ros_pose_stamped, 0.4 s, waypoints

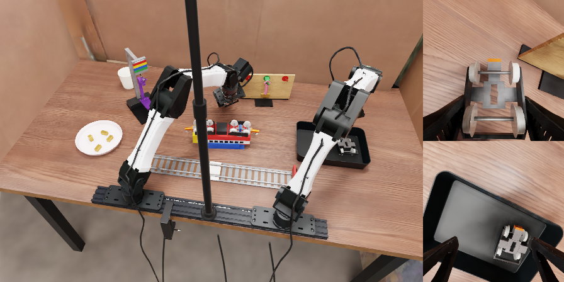R 395 -427 121, 21 10 -97, 43 -90 1, 84. L 488 -6 89, 54 6 -84, 46 -85 24, 65. Camera -472 -96 919, 65 11 -75, 17 -99 0
right_pose: {position: {x: 0.3953, y: -0.4269, z: 0.1213}, orientation: {x: -0.968, y: -0.220, z: -0.116, w: 0.023}}
right_gripper: {position: 0.0840}
left_pose: {position: {x: 0.4876, y: -0.0060, z: 0.0894}, orientation: {x: 0.922, y: 0.265, z: 0.278, w: 0.049}}
left_gripper: {position: 0.0645}

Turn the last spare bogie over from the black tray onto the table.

right_pose: {position: {x: 0.3841, y: -0.4796, z: 0.1013}, orientation: {x: -0.994, y: -0.110, z: -0.030, w: -0.001}}
right_gripper: {position: 0.0842}
left_pose: {position: {x: 0.4949, y: 0.0105, z: 0.0644}, orientation: {x: 0.897, y: 0.251, z: 0.354, w: -0.079}}
left_gripper: {position: 0.0236}
